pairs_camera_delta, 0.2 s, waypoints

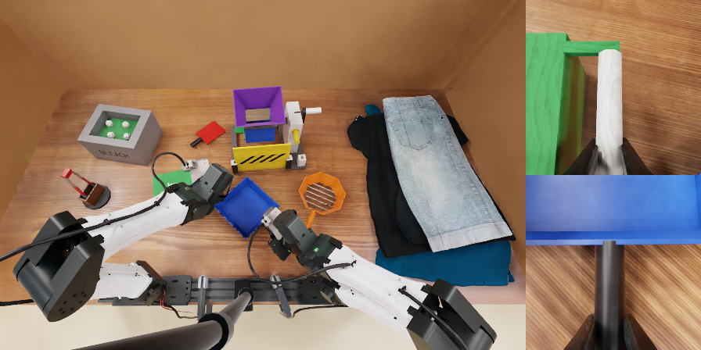R 36 179 790, -41 2 91, 70 -63 32, 16. L -176 37 804, -17 -18 97, 97 -21 13, 14. Camera 805, 0 -46 -89

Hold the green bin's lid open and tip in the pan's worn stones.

R: position x=+2 y=+5 z=+3 rotation rx=-0.9 ry=+0.3 rz=-0.6 grip=-16 | L: rotation rx=-0.2 ry=+0.2 rz=-0.5 grip=-5
